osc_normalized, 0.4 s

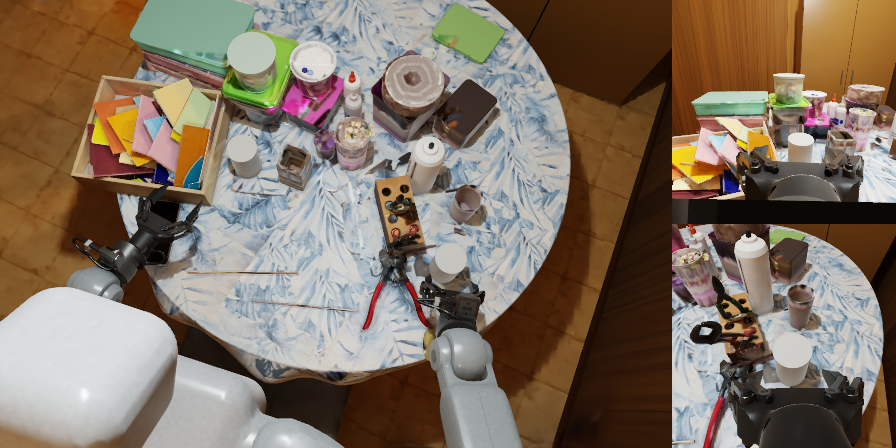R 417 -418 144, 62 8 -78, 14 -99 0, 88. L 415 195 198, 94 -19 -27, -19 -98 2, 89. Camera 89 -260 1391, 29 9 -95, 30 -96 0

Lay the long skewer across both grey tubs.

[0.131, 0.010, -0.161, 0.000, 0.000, 0.000, -0.99, 0.000, 0.000, 0.000, 0.000, 0.000, 0.000, -1.00]
